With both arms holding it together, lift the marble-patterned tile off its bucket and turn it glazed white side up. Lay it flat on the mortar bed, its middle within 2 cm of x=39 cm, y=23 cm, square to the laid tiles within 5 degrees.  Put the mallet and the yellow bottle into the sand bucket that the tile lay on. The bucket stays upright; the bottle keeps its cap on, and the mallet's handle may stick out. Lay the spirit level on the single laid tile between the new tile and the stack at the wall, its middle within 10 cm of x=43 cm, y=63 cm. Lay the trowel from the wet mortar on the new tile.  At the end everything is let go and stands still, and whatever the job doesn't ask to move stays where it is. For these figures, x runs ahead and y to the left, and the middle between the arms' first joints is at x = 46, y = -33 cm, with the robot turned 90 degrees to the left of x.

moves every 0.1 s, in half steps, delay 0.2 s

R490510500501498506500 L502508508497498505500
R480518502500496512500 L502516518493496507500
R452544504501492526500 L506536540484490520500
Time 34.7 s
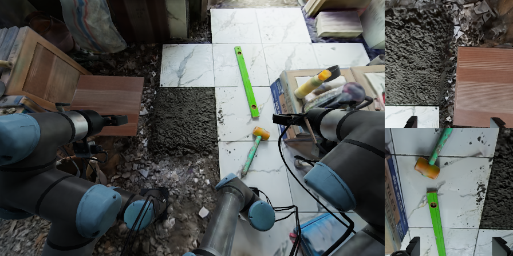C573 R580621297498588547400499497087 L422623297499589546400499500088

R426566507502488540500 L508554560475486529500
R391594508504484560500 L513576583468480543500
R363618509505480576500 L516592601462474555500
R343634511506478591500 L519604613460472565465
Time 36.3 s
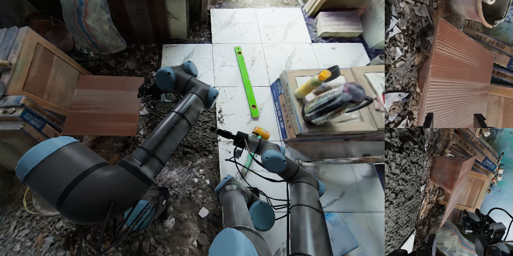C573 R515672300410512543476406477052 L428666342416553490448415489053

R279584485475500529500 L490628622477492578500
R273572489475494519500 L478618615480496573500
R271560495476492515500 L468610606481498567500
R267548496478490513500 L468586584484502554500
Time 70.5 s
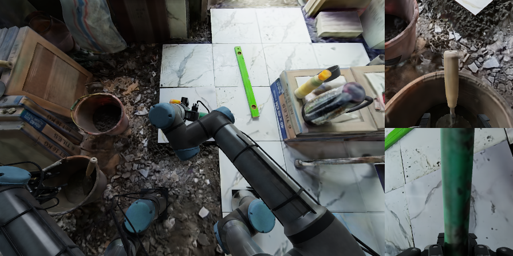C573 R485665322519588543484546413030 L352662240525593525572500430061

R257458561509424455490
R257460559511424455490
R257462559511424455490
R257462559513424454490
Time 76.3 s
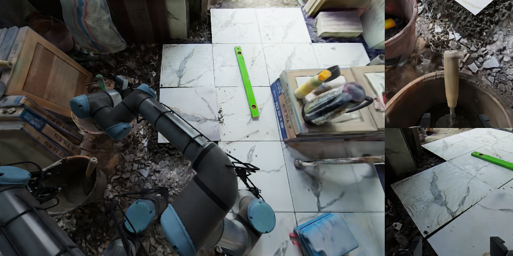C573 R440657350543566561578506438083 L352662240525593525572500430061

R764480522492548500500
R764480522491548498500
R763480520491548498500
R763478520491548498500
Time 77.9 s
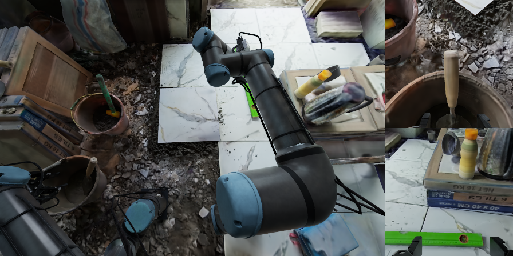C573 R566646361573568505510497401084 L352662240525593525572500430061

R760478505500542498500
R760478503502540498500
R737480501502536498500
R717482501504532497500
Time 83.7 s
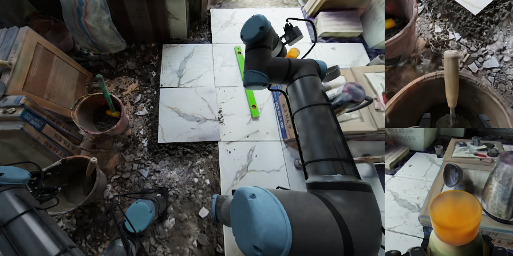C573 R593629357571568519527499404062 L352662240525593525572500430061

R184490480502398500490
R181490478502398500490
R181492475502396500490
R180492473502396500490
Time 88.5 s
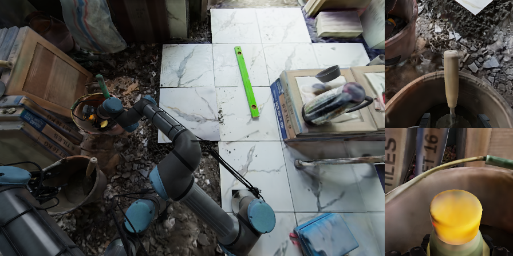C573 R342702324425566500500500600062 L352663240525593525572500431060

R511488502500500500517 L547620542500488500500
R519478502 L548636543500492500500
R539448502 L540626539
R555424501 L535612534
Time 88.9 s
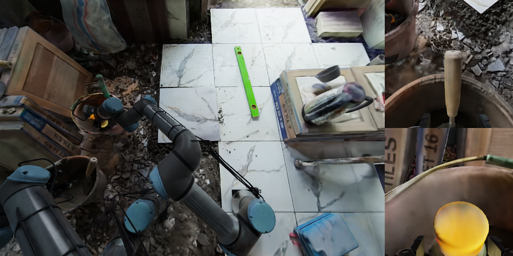C573 R343702324425567500500500600079 L356673243524593526575500434060

R569382500 L527590525
R580348500 L520572520
R593320504500502498500 L513548514500500500460
R601302506497504496500 L508528509500500500460
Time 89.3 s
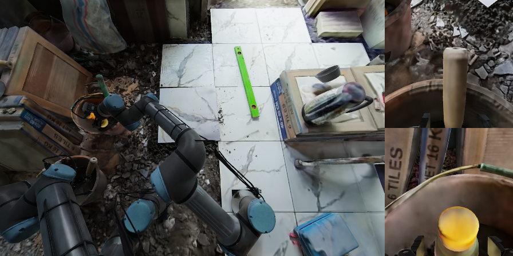C573 R349694324425566500500500600079 L360686247523593527576500435060

R636330526492512491500 L505514505500500500460
R668362542485520489500 L502506502
R700412560480528484500 L502502502500500500460
R720450570478534482500 L500500500500500500466
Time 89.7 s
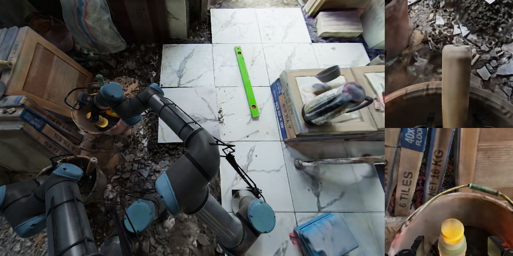C573 R361672326426568501502502600079 L361691249523594527576500435042

R732482576478540480500 L500500500500500500471
R738502577477542478500 L502500500500500500471
R740514578480542480500 L502500500500500500471
R740520578482542479500
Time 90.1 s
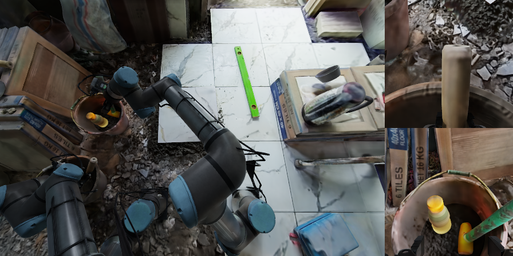C573 R386664334432573504516509598079 L361691249523594527576500435029

R740524578486542480500
R742526578488542480500
R742528578490542482500
R742530578490544482500
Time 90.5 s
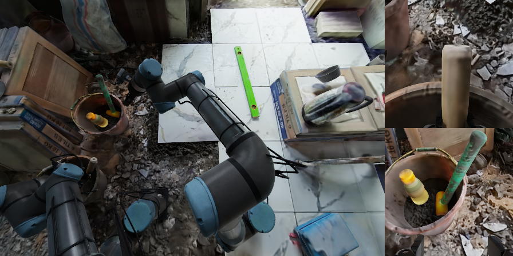C573 R414666343439579509533515593079 L361691249523594527576500435029

R742532576490544482500
R742534576493542483500
R742534576493542483500
R741536574493542485500
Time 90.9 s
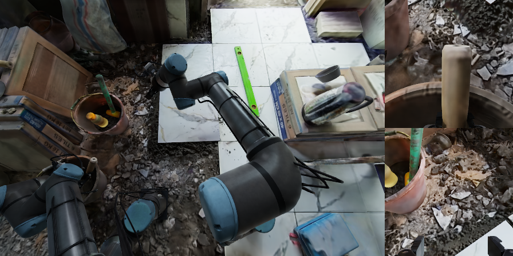C573 R443669353448584516551515585079 L361691249523594527576500435029

R741536574493542485500
R743538571493542485500
R743538571491542485500
R742540569491544487500
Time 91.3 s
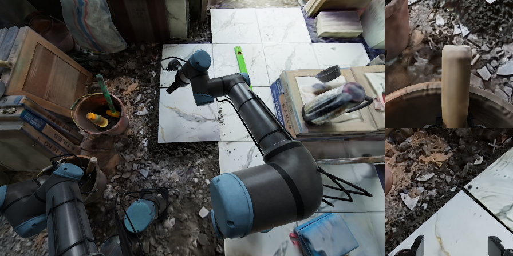C573 R472673362457587522565514574079 L361691249523594527576500435029

R742540568493544487500
R744540567493544487500
R744540565494542489500
R744540565496542489500
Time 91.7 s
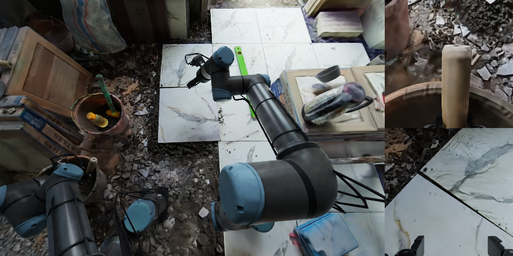C573 R501678371466590526578512561079 L361691249523594527576500435029

R744544565496542489500
R744544565496542489500
R746542565496542489500
R746540565498542488500
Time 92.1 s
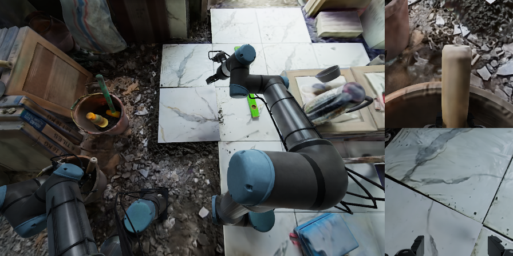C573 R530683379475592529588509546079 L361691249523594527576500435029

R746540565498540488500
R745540563500540488500
R728536558500536490500
R708534552500534490500
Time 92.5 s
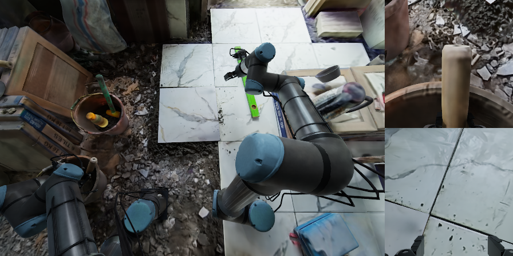C573 R559688387485594531595506530079 L361691249523594527576500435029

R668528542501528494500
R631522533501522494500
R586514521501514496500
R552508514502508498500
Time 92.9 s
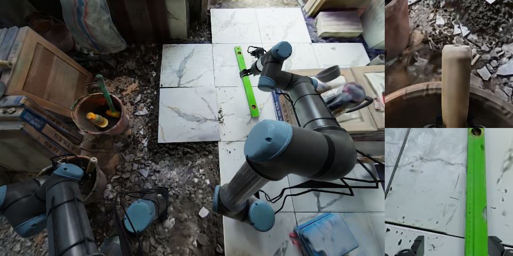C573 R584692393493594533599502517079 L361691249523594527576500435029

R528506509
R515504505
R509502502
R504502501
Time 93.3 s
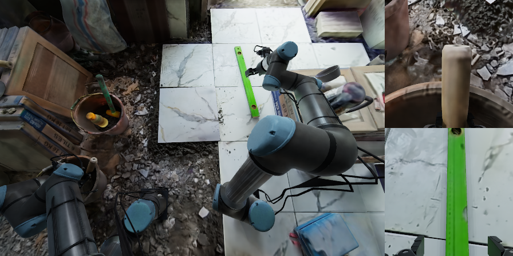C573 R592693395495594534599501512079 L361691249523594527576500435029

hold
hold
hold
hold
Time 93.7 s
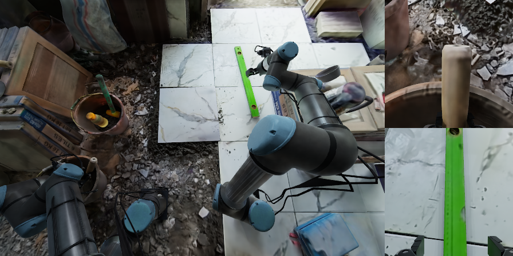C573 R593693395495594534599501512079 L361691249523594527576500435029

R501514504 L505486503
R500528508 L507474507
R502566518 L511444512495500503490
R502600528500502500500 L512418518491500506490
R499626537 L515380522479500518490
R497640546 L517352525469500527490
R494630542 L520320527457500537490
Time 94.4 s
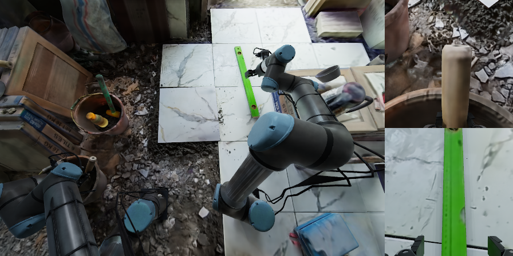C573 R593700397496594534599500511079 L363686250522594525576499435029

R493614538 L522298528450500545490
R494592532 L549302543455522550490
R495572526 L577314560461542551490
R495548517500500500460 L615362583478574541490
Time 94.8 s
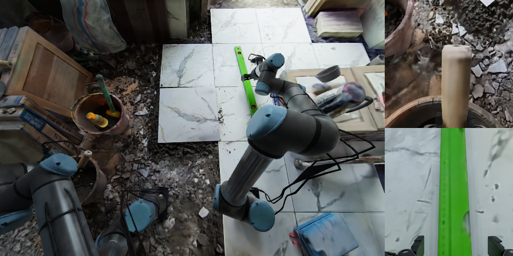C573 R593715402496594534599500511079 L365667253510599508576498435029

R496528509500500500460 L644408599490598531490
R497514505500500500460 L666454614500616520490
R498504500 L681486621505628513490
R498500500500500500460 L690510625508630509490
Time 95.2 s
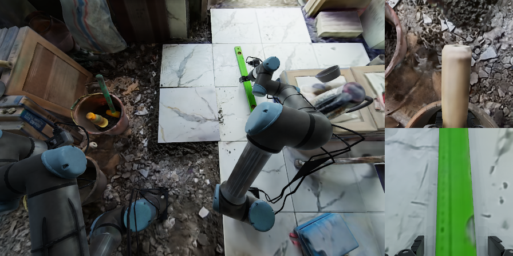C573 R593722404496594534599500511074 L377649263493600496557501418029

R498498500500500500460 L695526626509628506490
R498500498500500500460 L699536625511622504490
R498500498500500500460 L700544623511618504490
R498500498500500500460 L701554619509612502490
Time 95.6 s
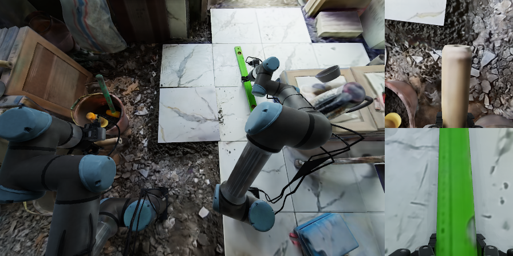C573 R593723405496594534599500511048 L399649278488599504507505400029

L701564617506608501490
L700576613504604497490
L699586609501602496490
L698596603501600494490
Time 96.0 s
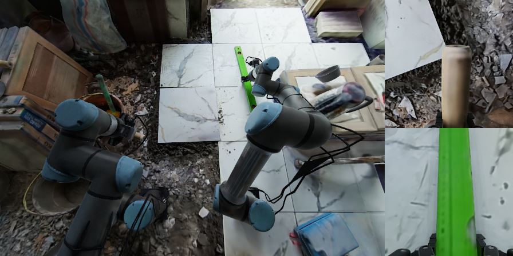C573 R593723405496594534599500511048 L423655293492599513460509409029

L695604599499600494490
L693610596500600492490
L690616592500600492490
L684628592500596492490
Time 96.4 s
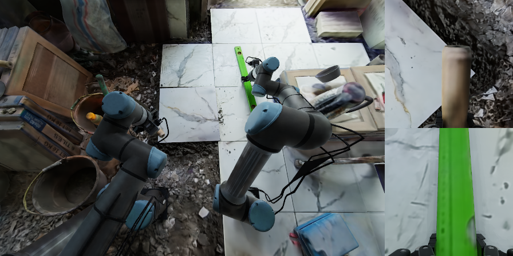C573 R592723404496594534599500511048 L446666306500599515426510433029

L677638589502594491490
L648652586502576491490
L623662585503562493490
L585654569501540496490
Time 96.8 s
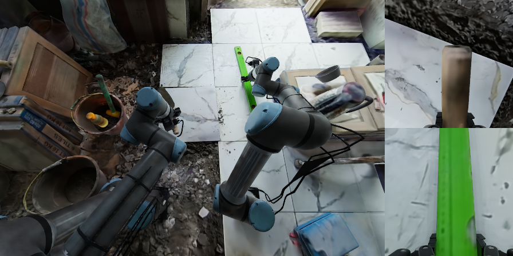C573 R592723404496594534599500511048 L468682317509599513406513467029

L555646552502524498490
L531624534502512498490
L516606519500506500490
L508580509
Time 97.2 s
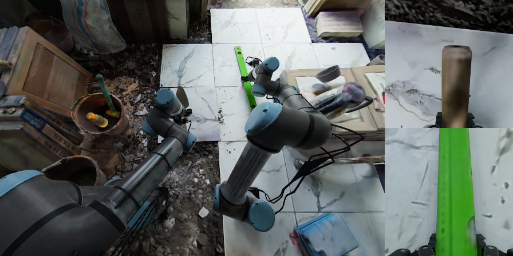C573 R592723404496594534599500511048 L480700326514598512402515487029

L503558504
L502538502
L500522502
L500512500
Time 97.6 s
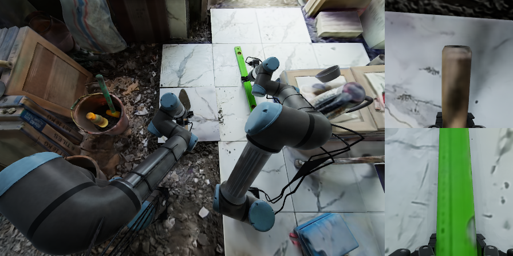C573 R592723404496594534599500511048 L482711327514598511402515488029

L500504500
hold
hold
hold
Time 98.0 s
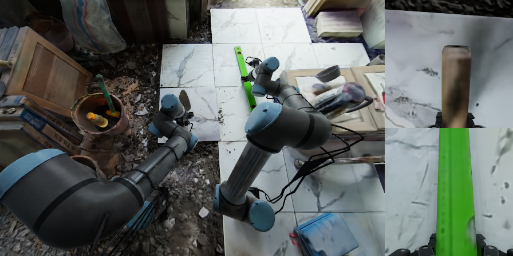C573 R592723404496594534599500511048 L482713327514598511402515488029

R500484500 L500498502500500500521
R500470500 L500498500500500500521
R500430502 L500498500500500500521
R501392504 L500498500500500500521
R473360516500490500490 L498486500500500500519
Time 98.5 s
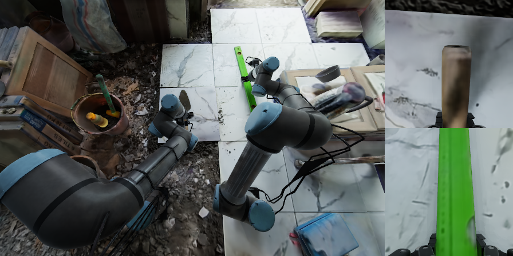C573 R592722404496594534599501511048 L482713327514598511402515488030

R442342528500480500490 L496474499
R387384547502464500490 L493442495
R342432565502452500490 L488416492
R307478574502444500490 L459384478
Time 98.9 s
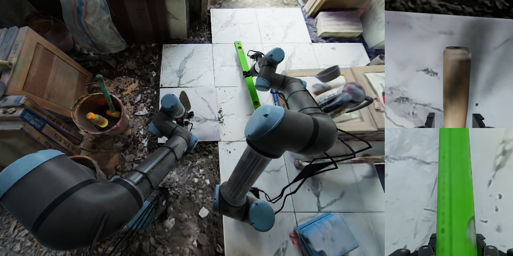C573 R589708405494594533599501514048 L482712327514598511402515488050

R286512580502442500490 L432360467
R271524579502442500490 L396352450
R265520578502444500490 L367350439
R260500573502446500490 L361366436
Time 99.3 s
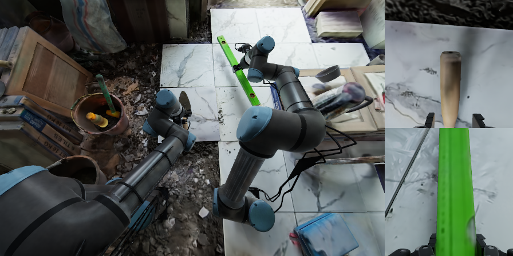C573 R568703413488594531594501535048 L478699325513598511402515489050

R257482567500448500490 L363382436
R257466559500446500490 L387410447
R256454553500446500490 L412432459
R281492556500450500490 L442456473
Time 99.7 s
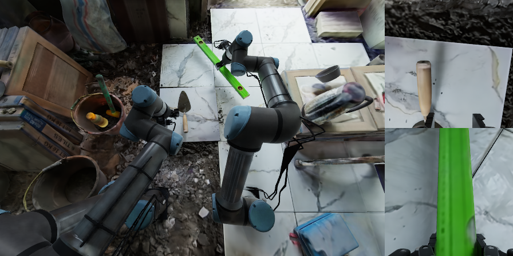C573 R540704422481594528583501556048 L462683318514598511402515489050

R305534564500456500490 L466472484
R361576559502468500490 L482484491
R408604551502480500490 L491492496
R448608535502488500490 L495496497
